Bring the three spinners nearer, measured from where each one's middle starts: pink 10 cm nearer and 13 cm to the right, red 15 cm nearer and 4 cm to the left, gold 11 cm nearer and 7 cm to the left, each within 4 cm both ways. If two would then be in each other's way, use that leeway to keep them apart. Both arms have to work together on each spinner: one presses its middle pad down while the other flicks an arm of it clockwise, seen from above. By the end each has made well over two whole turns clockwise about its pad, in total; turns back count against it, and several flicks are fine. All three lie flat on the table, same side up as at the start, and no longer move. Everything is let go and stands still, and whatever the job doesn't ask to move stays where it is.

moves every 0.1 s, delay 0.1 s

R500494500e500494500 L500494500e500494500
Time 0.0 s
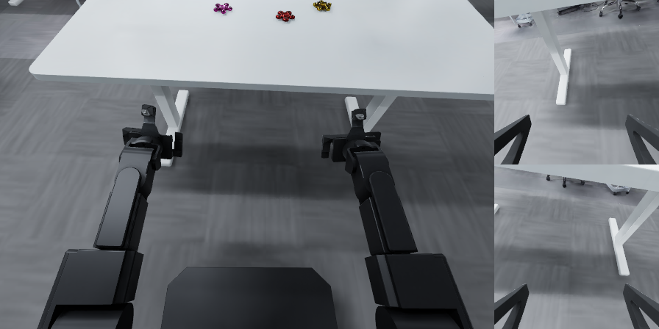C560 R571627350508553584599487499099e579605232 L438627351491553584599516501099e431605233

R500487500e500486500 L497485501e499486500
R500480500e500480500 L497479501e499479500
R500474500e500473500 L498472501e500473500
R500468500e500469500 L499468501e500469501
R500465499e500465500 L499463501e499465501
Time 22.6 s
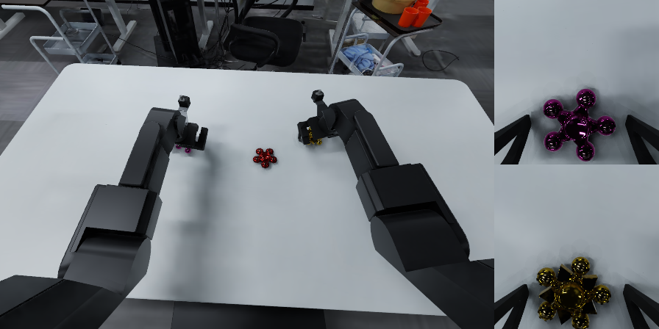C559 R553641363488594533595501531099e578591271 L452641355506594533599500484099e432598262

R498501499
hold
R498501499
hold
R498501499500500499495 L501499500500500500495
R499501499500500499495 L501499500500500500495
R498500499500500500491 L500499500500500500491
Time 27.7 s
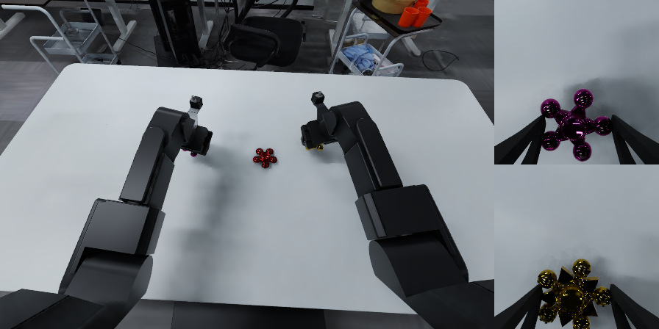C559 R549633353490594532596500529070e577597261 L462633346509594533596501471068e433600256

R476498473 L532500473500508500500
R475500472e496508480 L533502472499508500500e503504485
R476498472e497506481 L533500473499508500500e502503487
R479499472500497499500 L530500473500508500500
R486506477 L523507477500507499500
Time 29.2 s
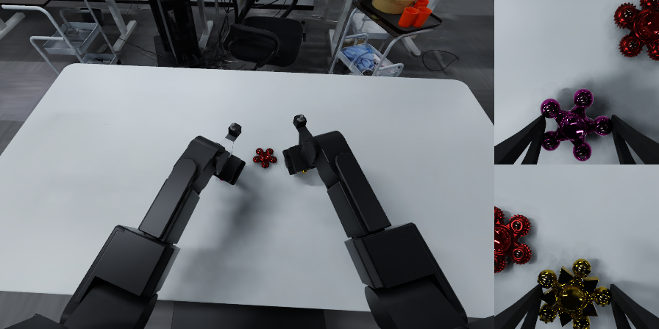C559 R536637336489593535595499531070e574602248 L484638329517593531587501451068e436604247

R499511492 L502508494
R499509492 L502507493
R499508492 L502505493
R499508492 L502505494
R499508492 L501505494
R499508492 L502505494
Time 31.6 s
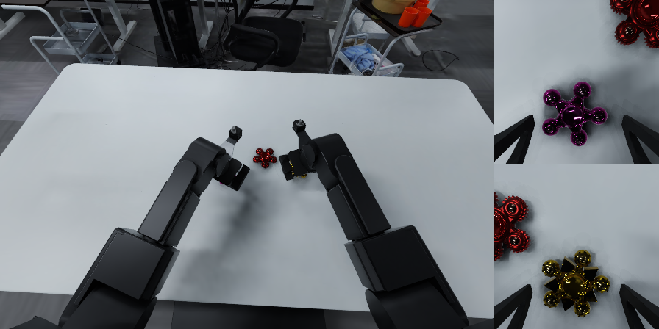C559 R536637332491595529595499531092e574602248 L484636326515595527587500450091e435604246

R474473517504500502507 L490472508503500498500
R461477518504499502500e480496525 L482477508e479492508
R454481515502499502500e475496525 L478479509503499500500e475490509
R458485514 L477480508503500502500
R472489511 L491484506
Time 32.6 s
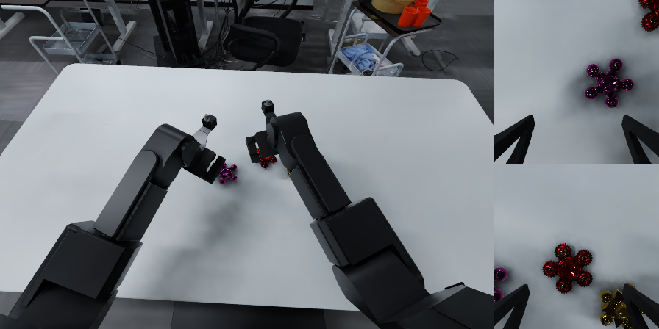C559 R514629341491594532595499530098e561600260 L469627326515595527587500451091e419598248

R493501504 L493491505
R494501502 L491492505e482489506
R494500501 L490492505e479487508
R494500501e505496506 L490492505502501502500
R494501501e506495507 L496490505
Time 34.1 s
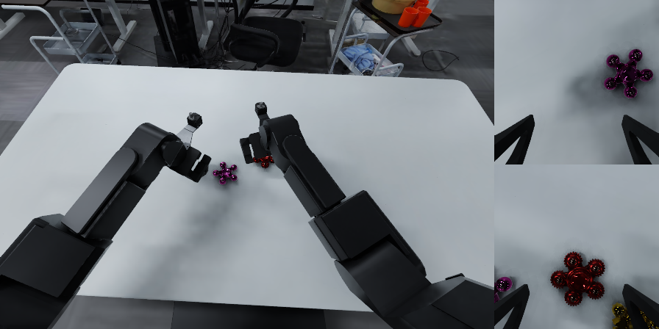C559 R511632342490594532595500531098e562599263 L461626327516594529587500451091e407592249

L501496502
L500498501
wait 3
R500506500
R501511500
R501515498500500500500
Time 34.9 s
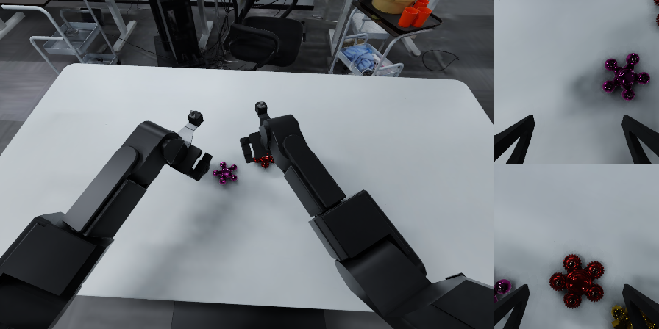C559 R511633343490594533595500531098e562599264 L462625327516594529587500451091e408592250

R501511497
R501511495
R500512494e505498500
R500513493e505498500
R502512495
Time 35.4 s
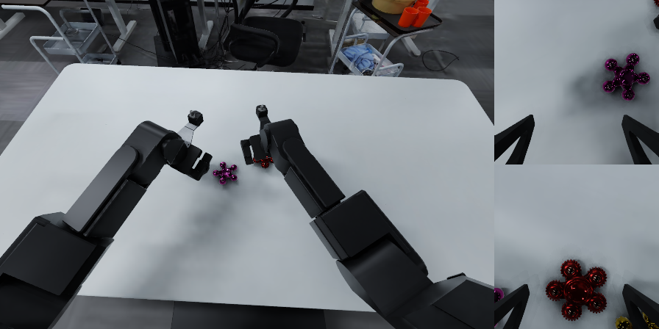C559 R511637343489593534595501530098e563599264 L462625327516594529587500451091e408592250

R500507497
R498507496
R498508496
R497507496
R497504496
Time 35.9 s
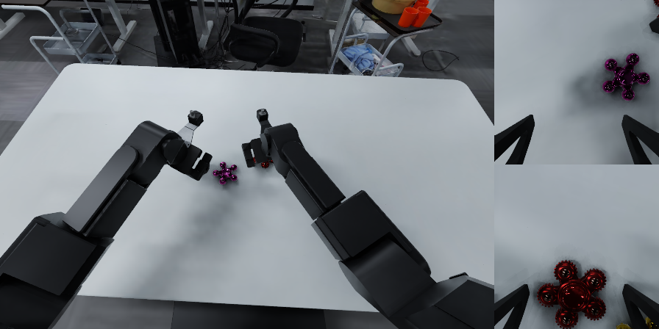C559 R512640343490593534595499530098e564598264 L462625327516594529587500451092e408592250

R497502496
R496502496
R496502496
R496502496
R496501496
R497501496
R498501497
R498500498
R498499499
R498499499
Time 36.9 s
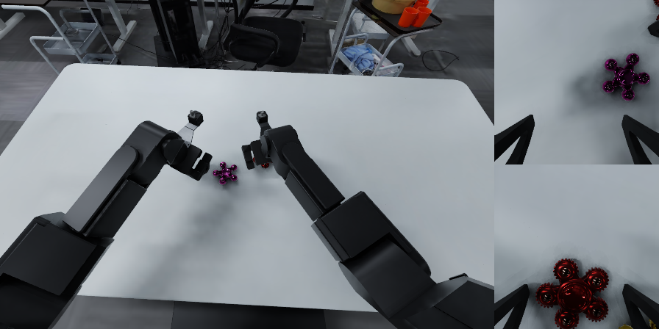C559 R512641342490594534595499530098e564599263 L462625327516594529587500451092e408592250

R498499499500500500495
R498499499500500500495
R499499499500500500491
R500499500500500500491
R501499500500500500491
R502499500500500500491
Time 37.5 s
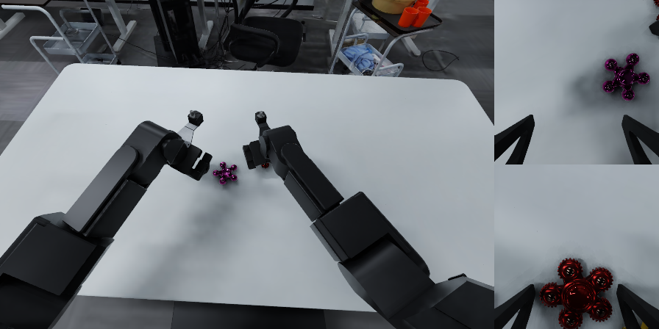C559 R511641342489594533595500531084e563599263 L462625327516594529587500451092e408592250

R502499501500500500491
R502499501500500500491
R502499501500500500491
R501499501500501500491
R501498501500500500491
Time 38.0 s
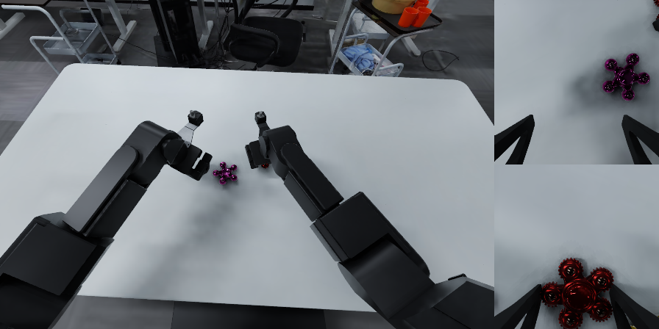C559 R511641342489594533595500531070e563599263 L462625327516594529587500451092e408592250

R501499500500500500495
R501499500500500500495
R501494500500500500495
R501489500500500500505
R501480501
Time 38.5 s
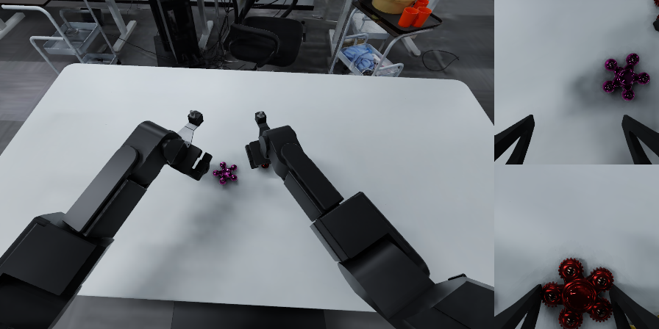C559 R511641342490594532595500531070e563599263 L462625327516594529587500451092e408592250

R500472503
R501476506503500500500
R501484507504500500500
R502489507503500500500
R502490507
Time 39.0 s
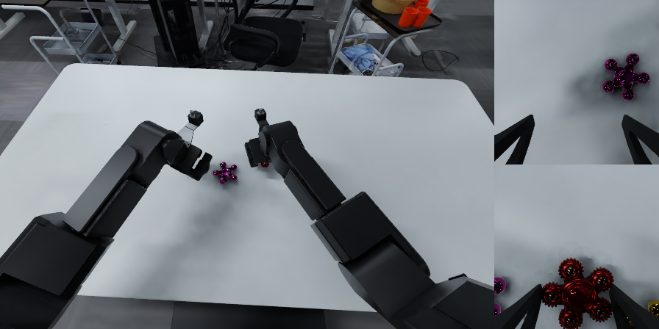C559 R511637340489595530595501531070e563599263 L462625327516594529587500451092e408592250

R502490507
R503490507
R502491506
R501494503
R501497501
R501498501
R501498501
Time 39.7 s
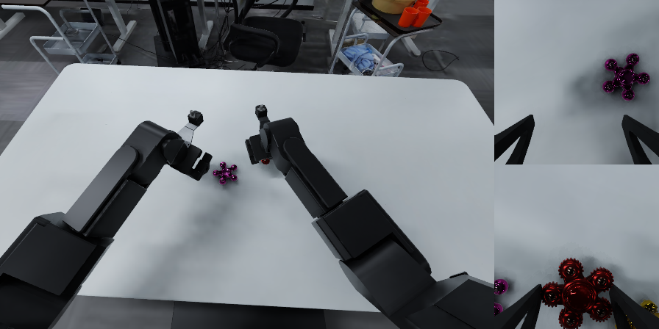C559 R511634342489594532595500531070e564598264 L462625327516594530587500451092e408592250

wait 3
R498498489500496500500
R495497477500491500500
R492499465500489500500
R489504456498489500500
R488503461498491501500
R488499463499492501500
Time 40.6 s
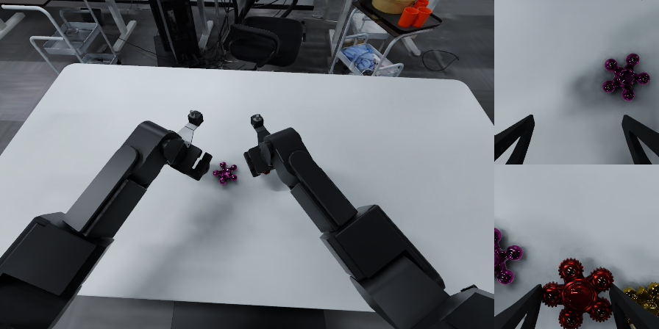C559 R509633331486594532590499543070e569600258 L462625327516594530587500451092e408592250

R489499461499491501500
R489501462499491501500e513501485
R490502461499491500500e513500486
R490500461499490500500
R488500461498492501500
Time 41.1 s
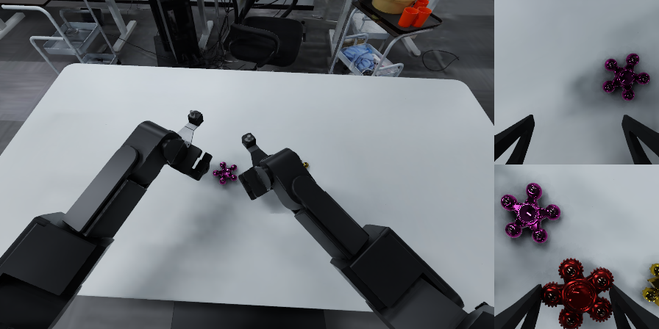C559 R506632316482593531583498555070e573601252 L462625327516594530587500451092e408592250

R489507466498492501500
R493510476499493501500
R497513480499495500500
R497512481498495500500e509497497
R496511482498495500500e508497500
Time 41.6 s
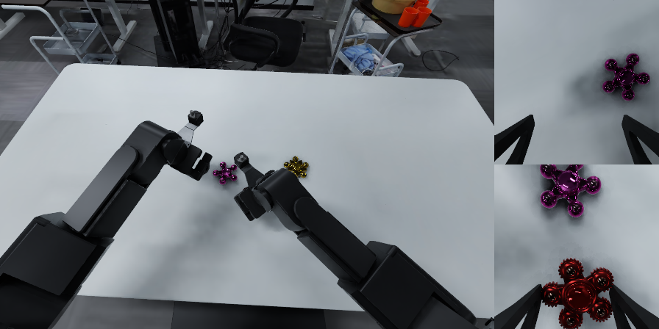C559 R503635306478593529577499564070e576602246 L462625327516594530587500451092e408592250

R497508487498496500500
R497506493
R496508494
R497511493
R498512492497500500500
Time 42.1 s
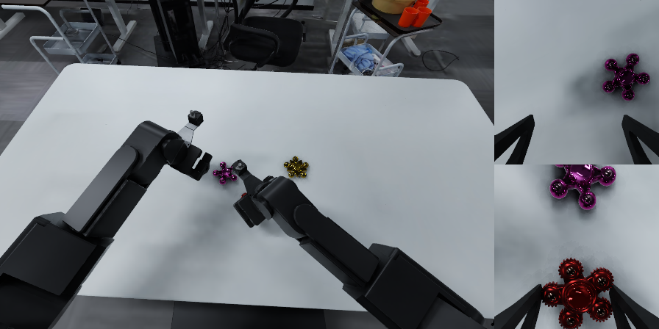C559 R502636304477593529575498566070e578601246 L462625327516594530587500451092e408592250

R499513492496500499500
R498511492496499499500e501498502
R498509492497499500500e501498502
R499506494
R501505497
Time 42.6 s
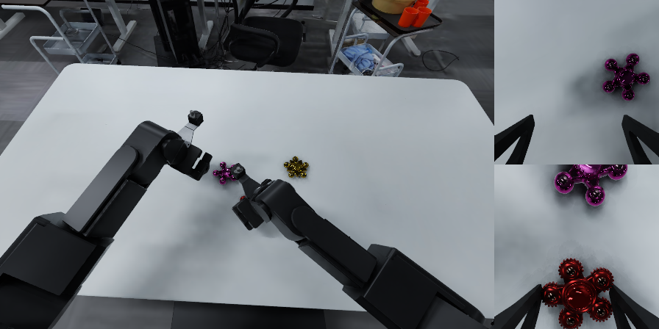C559 R501639303476593528574499567070e578601247 L462625327516594530587500451092e408592250

R500504496
R499504496
R499504497
R499502498
hold
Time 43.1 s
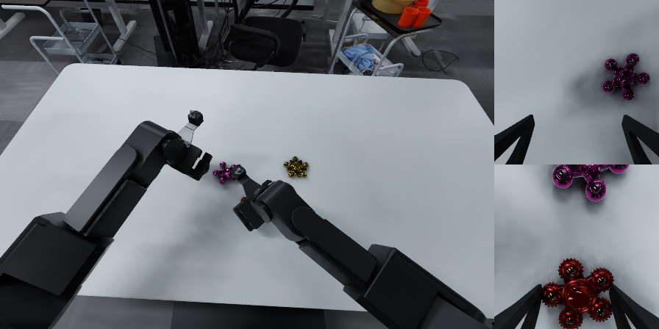C559 R502640302477594527574499567070e579601247 L462625327516594530587500451092e408592250

hold
hold
hold
R499499499500500500523
R499499499500500500523
R500499500500500500515
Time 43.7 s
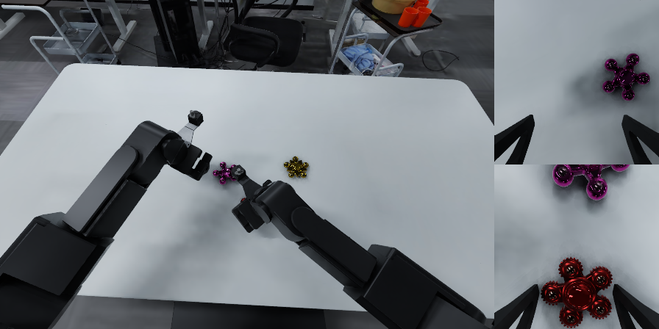C559 R502640302477594526574499567084e579601247 L462625327516594530587500451092e408592250

hold
hold
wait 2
R500492500
R500485500
R499473502
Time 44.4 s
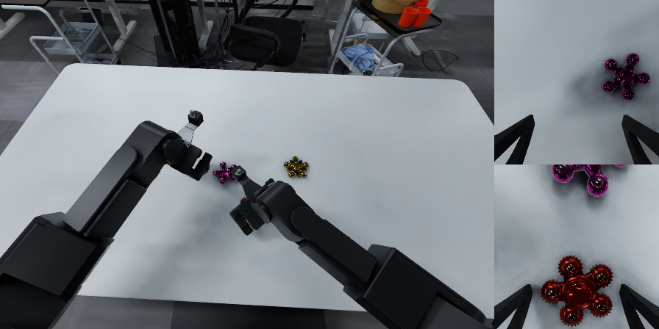C559 R502640301478594525574500567092e579601247 L462625327516594530587500451092e408592250

R497463504 Le490490507
R500469507500504507460 L512499492496498494460e494493505
R505479508496508512460 L520499484492498490460
R510487507494509511460e514494501 L529499480492496487460
R513490505495508508460e517492503 L535500477493496488460
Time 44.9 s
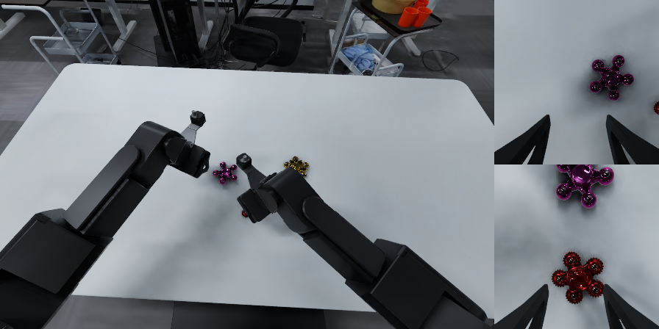C559 R503631302470593520578511561049e580601247 L467625325523594525588490454050e407591251

R516492505496505506460 L537502473493497488460e509506494
R513489508497506507475 L536501474494497488474e505503496
R514489509497507507500 L532501475494499492495
R514491506496507508500e518491500 L533501474493497490500
R516495505496507508500e520490500 L539502471492497488500
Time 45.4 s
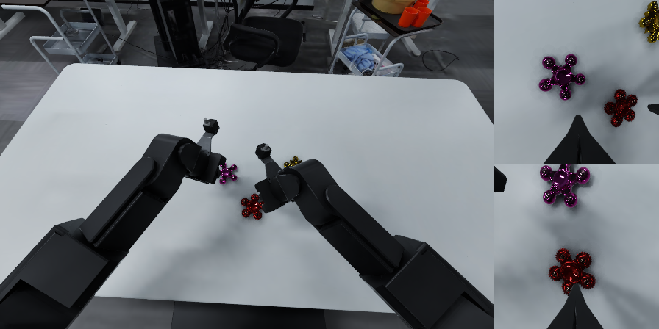C559 R507629304460590515582529550000e585599247 L482624316539590519588470462000e413595249

R518498505496505506500 L538502470492498488500e511506492
R514496508496506506500 L534502474493497489500e507503496
R510498506498505503500 L519501483497499495500
R511504502497504503500e512493499 L515508486496499494500
R511508500496505505500e514492498 L516513485494498493500
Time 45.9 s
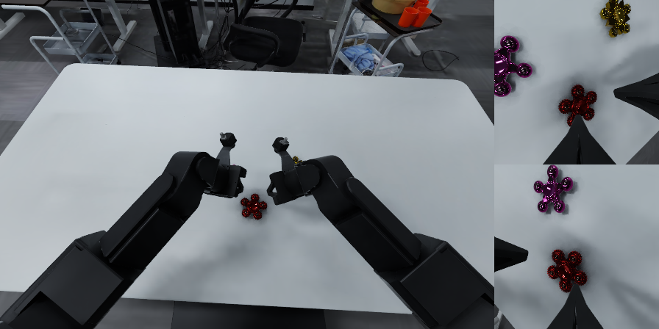C559 R511627307450586513581542541000e590597246 L496624308552584513583454469000e419599246

R515510501496504502500 L516517483493497493500e504503491
R510506501496503502500 L511517487494497495500e501500494
R507504502497504502500 L506515489495499498500
R507504500498503501500 L504512490495499498500
R506506498497503503500 L502513491496499499500
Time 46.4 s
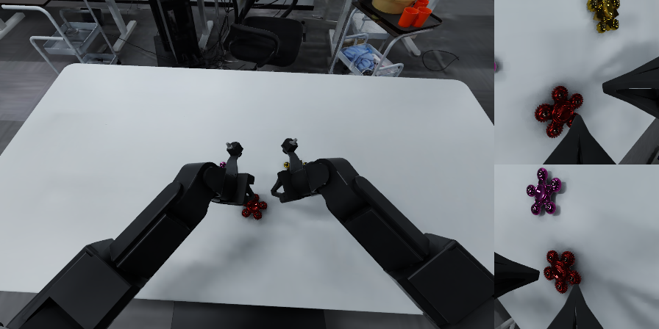C559 R515629308446583511581548534000e594595246 L503629304560579510579444473000e421600244

R507506499496504504500 L501512493497499500500
R510508500495505503500e507496496 L501513493497499500500
R510507500496504504500e508496497 L501512493497499500500
R512507501497503502500 L501513493496499500500
R510506501497503501500 L501510493497499499500
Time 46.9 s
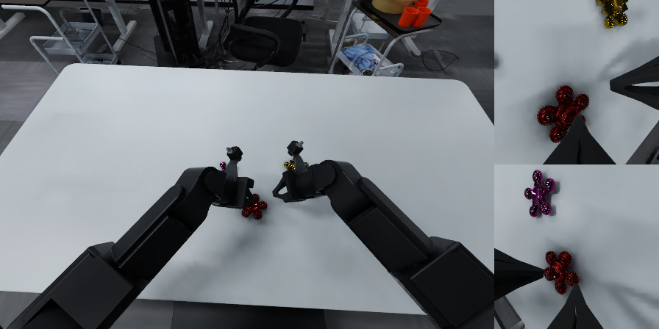C559 R516631308440579510578556527000e595595244 L503632304560580510579444474000e421600243

R506504499498502501500 L501508493
R504503498 L501506493
R504502498 L501505493
R504501498 L501504494
R504501498 L501504494
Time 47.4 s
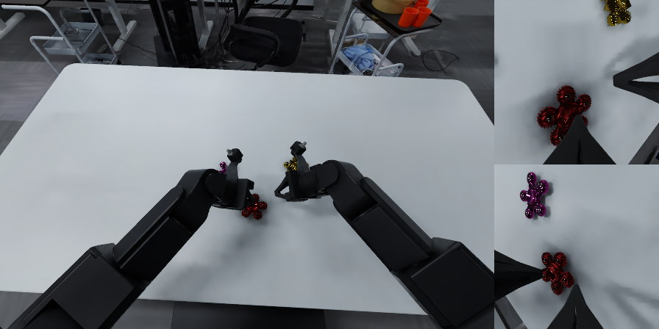C559 R517633309439579510578557525000e596595243 L503634303560579510578444474000e421600242

R503501498 L500503495
R502500499 L500501497
hold
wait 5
R495500511 L501501500
R491501523 L501502501
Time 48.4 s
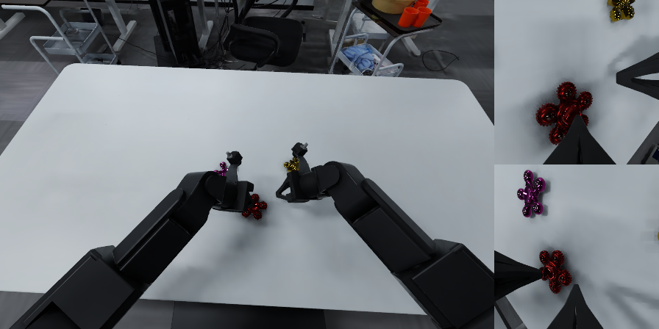C559 R518633308439579509578557524000e595595244 L503635302560579509579443476000e421601241

R485500535 L501503501
R476496538 L501503501
R477498532 L501502501
R485500518
R487506505 L501501501
